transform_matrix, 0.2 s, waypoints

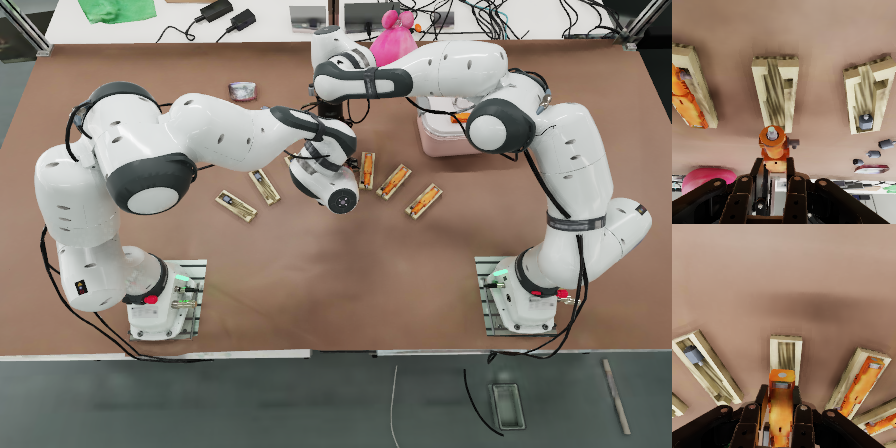R 433 19 90, -33 -2 -95, 7 -100 0, 24. L 386 15 98, 76 4 -65, -6 100 0, 24. Camera -233 21 1052, 38 -1 -93, -2 -100 0
right matrix: 0.943 0.073 -0.325 0.433 0.071 -0.997 -0.020 0.019 -0.326 -0.004 -0.945 0.090; gripper: 0.024
left matrix: -0.646 -0.061 0.761 0.386 -0.043 0.998 0.044 0.015 -0.762 -0.004 -0.647 0.098; gripper: 0.024

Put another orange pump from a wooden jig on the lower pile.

right matrix: 0.943 0.074 -0.325 0.434 0.071 -0.997 -0.021 0.019 -0.326 -0.003 -0.945 0.090; gripper: 0.000
left matrix: -0.645 -0.062 0.762 0.386 -0.045 0.998 0.044 0.015 -0.763 -0.006 -0.647 0.098; gripper: 0.044
